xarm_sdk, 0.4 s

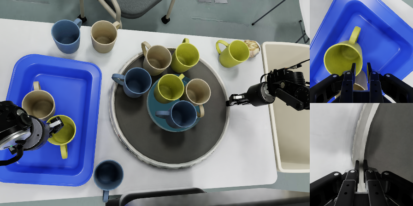R 352 -299 38, -2 24 -97, -5 97 25, 9. L 206 334 134, 3 -5 -100, -54 84 -6, 25. Camera 149 207 874, 21 -24 -95, 0 -97 24
right.set_servo_cartesian([352.4, -298.8, 38.1, 165.8, -0.2, -176.9])
right.set_gripper_position(92)
left.set_servo_cartesian([205.7, 334.1, 134.4, -176.7, -0.3, -147.2])
left.set_gripper_position(242)

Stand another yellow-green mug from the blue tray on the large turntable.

right.set_servo_cartesian([352.3, -298.8, 38.1, 165.8, -0.2, -177.0])
right.set_gripper_position(76)
left.set_servo_cartesian([204.7, 334.2, 102.2, -176.7, -0.2, -147.3])
left.set_gripper_position(252)
